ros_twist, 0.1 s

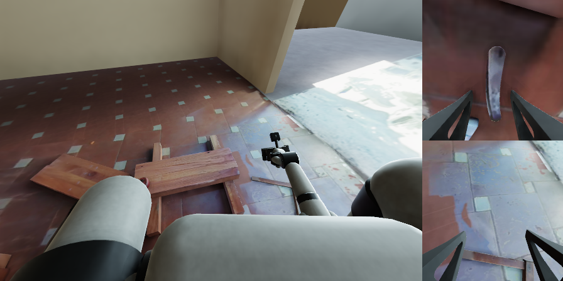R 586 -285 230, 73 -14 -67, 1 -98 22, 89. L 226 474 15, 0 0 -100, -90 -45 0, 56. Base. Camera 67 59 849, 69 0 -72, 1 -100 1

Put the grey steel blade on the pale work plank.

right_twist: {linear: {x: 0.000, y: 0.000, z: 0.000}, angular: {x: 0.00, y: 0.00, z: 0.00}}
right_gripper: {position: 0.089}
left_twist: {linear: {x: -0.003, y: 0.000, z: -0.009}, angular: {x: 0.00, y: 0.00, z: 0.00}}
left_gripper: {position: 0.056}
cmd_vel: {linear: {x: 0.000, y: 0.000}, angular: {z: 0.00}}
